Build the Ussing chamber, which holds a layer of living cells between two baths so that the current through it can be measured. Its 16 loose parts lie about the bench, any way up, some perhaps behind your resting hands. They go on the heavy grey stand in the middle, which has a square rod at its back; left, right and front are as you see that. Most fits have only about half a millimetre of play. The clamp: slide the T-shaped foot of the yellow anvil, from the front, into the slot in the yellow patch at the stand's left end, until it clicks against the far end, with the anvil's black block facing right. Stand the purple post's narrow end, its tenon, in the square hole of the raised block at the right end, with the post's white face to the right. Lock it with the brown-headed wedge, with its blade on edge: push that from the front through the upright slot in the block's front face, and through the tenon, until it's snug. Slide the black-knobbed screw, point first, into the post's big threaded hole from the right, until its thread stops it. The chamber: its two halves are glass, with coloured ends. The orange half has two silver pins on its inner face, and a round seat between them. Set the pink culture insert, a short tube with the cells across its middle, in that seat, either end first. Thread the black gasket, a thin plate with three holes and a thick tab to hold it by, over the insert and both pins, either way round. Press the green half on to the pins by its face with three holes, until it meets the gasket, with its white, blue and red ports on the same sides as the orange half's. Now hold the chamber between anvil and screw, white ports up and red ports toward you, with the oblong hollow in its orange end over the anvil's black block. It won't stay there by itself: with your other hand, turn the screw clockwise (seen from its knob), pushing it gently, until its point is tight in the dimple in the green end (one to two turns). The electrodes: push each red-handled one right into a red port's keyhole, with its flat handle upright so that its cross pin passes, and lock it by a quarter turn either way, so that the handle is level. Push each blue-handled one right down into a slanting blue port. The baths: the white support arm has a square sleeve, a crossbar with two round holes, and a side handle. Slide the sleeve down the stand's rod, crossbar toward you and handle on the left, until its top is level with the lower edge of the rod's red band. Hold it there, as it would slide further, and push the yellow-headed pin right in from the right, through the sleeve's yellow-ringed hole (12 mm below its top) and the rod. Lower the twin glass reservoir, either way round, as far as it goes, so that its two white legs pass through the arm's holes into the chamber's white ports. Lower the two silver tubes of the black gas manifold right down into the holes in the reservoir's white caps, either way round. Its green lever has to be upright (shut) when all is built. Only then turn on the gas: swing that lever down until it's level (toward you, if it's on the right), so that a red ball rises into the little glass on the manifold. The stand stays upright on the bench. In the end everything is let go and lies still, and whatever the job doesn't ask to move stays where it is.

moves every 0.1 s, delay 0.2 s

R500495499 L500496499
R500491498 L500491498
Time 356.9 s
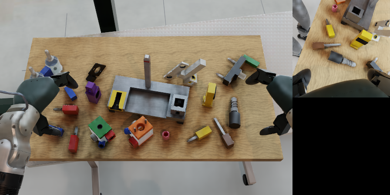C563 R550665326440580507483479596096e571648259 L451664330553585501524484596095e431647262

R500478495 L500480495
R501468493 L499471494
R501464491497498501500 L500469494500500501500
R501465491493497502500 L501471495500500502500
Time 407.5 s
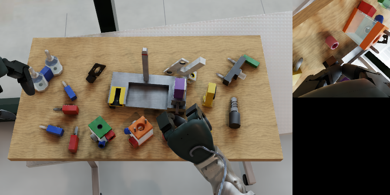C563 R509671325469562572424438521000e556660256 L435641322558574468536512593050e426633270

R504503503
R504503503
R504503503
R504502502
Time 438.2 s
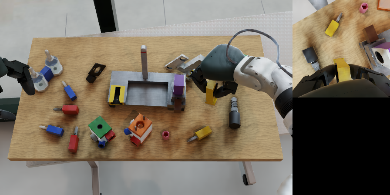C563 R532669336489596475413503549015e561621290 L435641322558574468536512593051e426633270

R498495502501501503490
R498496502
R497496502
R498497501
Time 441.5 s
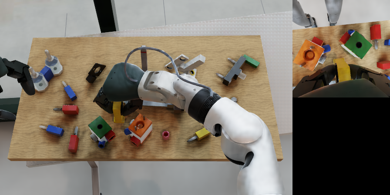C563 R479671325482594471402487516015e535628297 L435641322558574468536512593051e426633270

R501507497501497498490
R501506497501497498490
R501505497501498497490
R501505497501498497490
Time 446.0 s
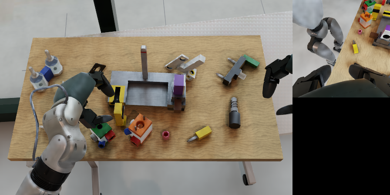C563 R553642316440572465465516592032e579610263 L474660329569572500501499600047e443653272

hold
hold
hold
hold
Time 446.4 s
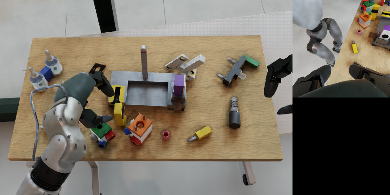C563 R553642316439572466465515593032e579610263 L474660329569572500501499600047e443653272

hold
L503503499499502500500
L507507498499503500500
L510510498
L511511499
L508508500
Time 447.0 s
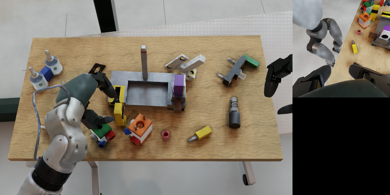C563 R553642316439571466465515593032e579610263 L476662329570572498503500600047e443654272

L504504500
L502502500500500501488
L501501500500500500488
L500500500500500500491
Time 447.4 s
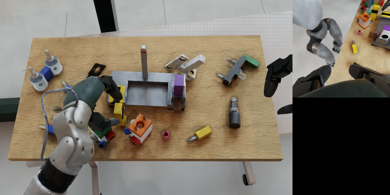C563 R553642316439571466465515593032e579610263 L478664329569572498503500600044e445655271

hold
hold
hold
hold
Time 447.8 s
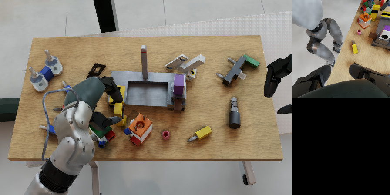C563 R553642316439571466465515593032e579610263 L478664329569572497503500600037e445655271

L500499500500500500465
L500499500500500500465
L500499500501500500478
L500499500501500500479
L500499500501500500479
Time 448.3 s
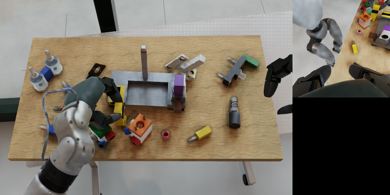C563 R553642316439571466465515593032e579610263 L478664329569572497503500600025e445655271

L500500500500500500479
L500495500
L500491500
L500485500
L501483500
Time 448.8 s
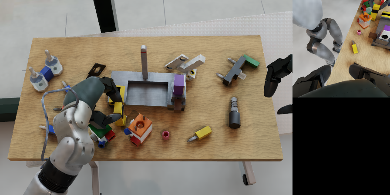C563 R553642316439571466465515593032e579610263 L478663329569572497503501600025e445654272

L501488500
L501495500
hold
hold
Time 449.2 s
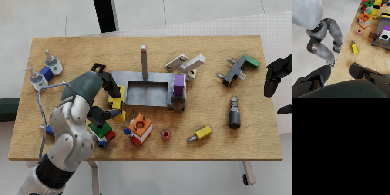C563 R553642316439571466465515593032e579610263 L478658329569572498503501600025e444652274

hold
L499498501
L496496503
L493497506
L492498510501499500490
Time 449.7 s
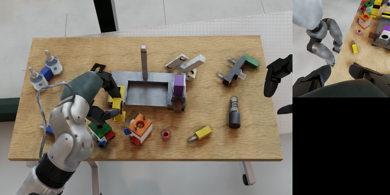C563 R553642316439571466465515593032e579610263 L477658329569573498503500600025e444652274

L495501509
L497502508
L499502505
L500501503
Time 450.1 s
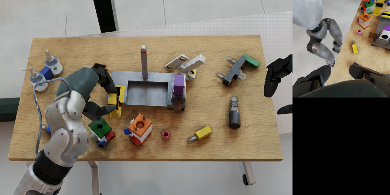C563 R553642316439571466465515593032e579610263 L475658331568573499502499600025e443651275

hold
hold
hold
L501500502500501498490
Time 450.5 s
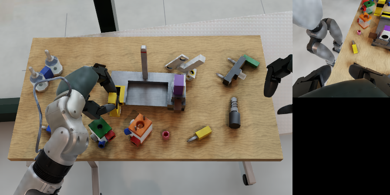C563 R553642316439571466465515593032e579610263 L475658332568573499502499600025e444652275

L500500502
L500500502
L500501502
L500500502
L500500503
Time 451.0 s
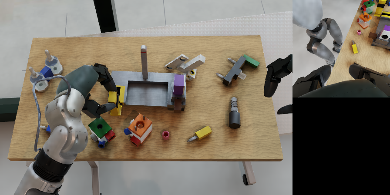C563 R553642316439571466465515593032e579610263 L475658333569572498503499600025e444652275

L500500503
L500500503
L500500503
L501500503
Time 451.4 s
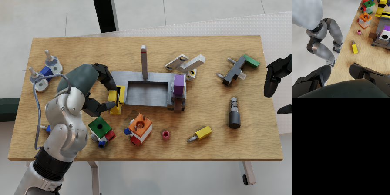C563 R553642316439571466465515593032e579610263 L475658334569572498503500600025e444651276

L501500505
L501500507
L501500505
L500500503
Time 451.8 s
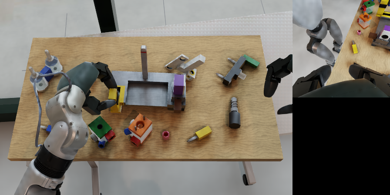C563 R553642316439571466465515593032e579610263 L475658335569572498503500600025e445651277

hold
hold
hold
hold
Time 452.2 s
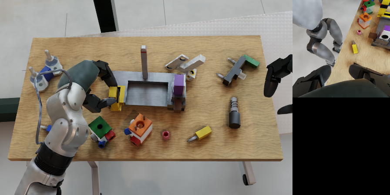C563 R553642316439571466465515593032e579610263 L475659336569572498503500600025e445651277

L500500503
L500500506
L500500508
L500500508
L500500509
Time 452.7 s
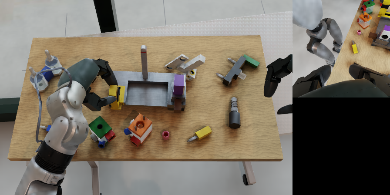C563 R553642316439571466465515593032e579610263 L475659338570572498503500600025e445650278

L500500509
L500500509
L500500509
L500500509
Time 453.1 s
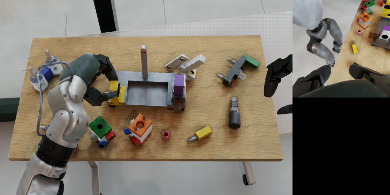C563 R553642316439571466465515593032e579610263 L476659341570572498503500600025e447649280

L500500508
L500500505
L500500506
L500500507
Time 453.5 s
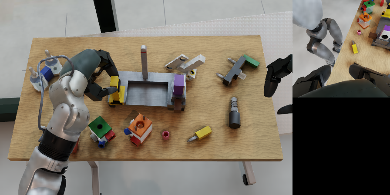C563 R553642316439571466465515593032e579610263 L476659343570572498503500600025e447648282

L500501506
L500500503
hold
hold
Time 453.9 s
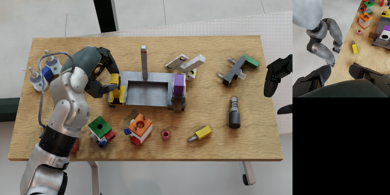C563 R553642316439571466465515593032e579610263 L476659344570572497504500600025e448647283

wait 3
R500501499504498498508 L500500501501500500525
R499502499507496495508 L500500501501500500525
R497506498515491489507 L494499501501500500521
R496509498521487484506 L489499499499501500513
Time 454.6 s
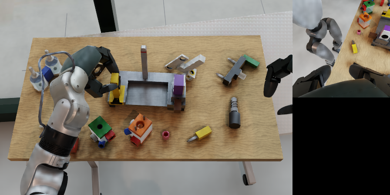C563 R553642316442574468463511592034e579609262 L475658345569572499503498600033e447647283

R494514496525485482506 L477495496498503500509
R491516495527483481505 L467493493497505500507
R492519495527484480505 L457486482496509501506
R493520496527484479505 L452481472494512502505
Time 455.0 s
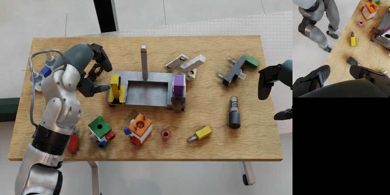C563 R552648315462591485449493586036e580608258 L466656345568573497506499600039e442644280

R493521496526484479505 L450476464494514502505
R493521496527484479505 L453472460495515501505
R491520495527483480500 L457474462495515500505
R490520495528482480500 L461476465495513500505
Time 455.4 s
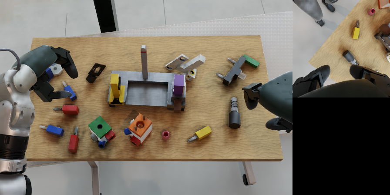C563 R550655314482598507433483572036e580607256 L450649335564575484518506598039e432639275

R490520496528482480500 L469481471496511500505
R489520497528482481500 L474485475496509500505
R491518498529483481500 L482491482497508500500
R491518499529483481500 L487494487497506500500
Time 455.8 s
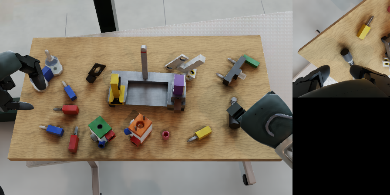C563 R547663314499594535416480551036e580612257 L438642325560575473530510595040e426634270

R493517500529483480500 L493497492498504500500
R493518501529483480500 L496497496
R495516503525484482500 L498498497
R497514505521486484500 L498498497
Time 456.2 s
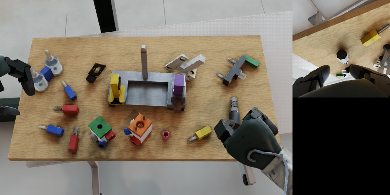C563 R545669316509576565405487528036e580622259 L435641323558575468535512593040e425632270

R499510505512491490500 L498499497
R499509504505495495500 L498499497
R499505500501497498500 L499500498
R498504498 L499500498
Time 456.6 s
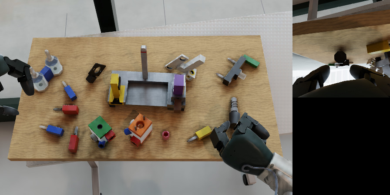C563 R546673320510561578401495516036e579629260 L435640323558575468536513593040e425631270

R497502496
R497502496
R496502496
R496502496
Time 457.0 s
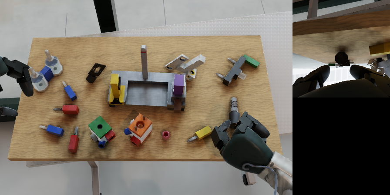C563 R546673321510561579401496516036e579630261 L435640322558575467536513593040e425631269

R496501496
R497501497
hold
hold
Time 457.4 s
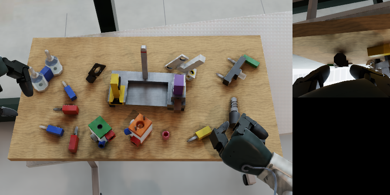C563 R545673320509561579401496514036e579630261 L435640322558575467536513593040e425631269

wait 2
R502506508
R502511516500502500500
R504513518
R506511516
